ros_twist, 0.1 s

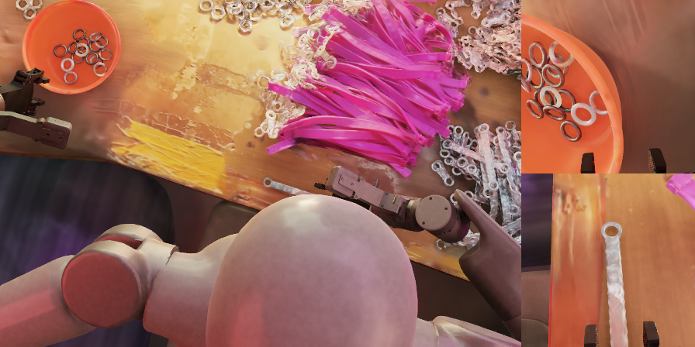R 210 -22 41, 2 73 -68, 100 -4 -1, 32. L 248 556 96, 48 -6 -88, -87 11 -48, 38. Camera 70 60 1047, 15 4 -99, 28 -96 0

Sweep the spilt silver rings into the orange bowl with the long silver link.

right_twist: {linear: {x: 0.013, y: -0.015, z: 0.087}, angular: {x: 0.00, y: 0.00, z: 0.00}}
right_gripper: {position: 0.035}
left_twist: {linear: {x: -0.067, y: 0.002, z: 0.118}, angular: {x: -0.02, y: 0.02, z: -0.01}}
left_gripper: {position: 0.039}
